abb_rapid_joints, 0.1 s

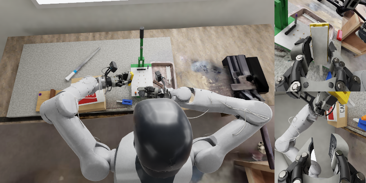R joints -136 37 140 -129 102 -7 5, 356 32 201, 29 93 -20, -11 -18 -98, 34. L joints 131 65 -97 -96 -13 -54 49, 456 94 147, 19 -96 -20, -87 -26 42, 34. Camera 57 57 1015, 34 -1 -94, -6 -100 -1
T_ROB_R: MoveAbsJ [-136.2,37.5,140.4,-129.2,101.6,-7.3,5.2], vmax, fine, tool0;
T_ROB_R: g_MoveTo 34.3;
T_ROB_L: MoveAbsJ [131.3,64.6,-96.6,-96.0,-13.4,-54.3,49.1], vmax, fine, tool0;
T_ROB_L: g_MoveTo 34.4;

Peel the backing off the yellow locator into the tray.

T_ROB_R: MoveAbsJ [-140.0,42.9,145.0,-132.4,110.8,-12.0,-5.9], vmax, fine, tool0;
T_ROB_R: g_MoveTo 33.6;
T_ROB_L: MoveAbsJ [137.5,46.7,-113.9,-94.9,-46.1,-57.4,8.7], vmax, fine, tool0;
T_ROB_L: g_MoveTo 21.5;
